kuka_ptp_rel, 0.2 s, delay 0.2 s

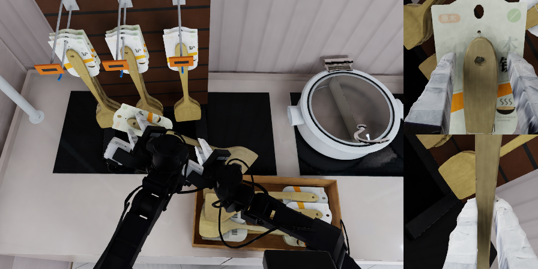R joints 63 138 -137 7 -34 -47, 385 180 286, 84 48 -23, 48 -49 73, 16. L joints -21 87 -88 16 54 -63, 392 334 387, 80 55 -24, 53 -47 70, 43. Camera 72 161 1042, 42 2 -91, 3 -100 0

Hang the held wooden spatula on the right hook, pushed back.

R: GRIP(0.0)
L: PTP_REL {A1 -0.01, A2 0.18, A3 -0.27, A4 0.15, A5 0.22, A6 -0.14}
L: GRIP(0.0)
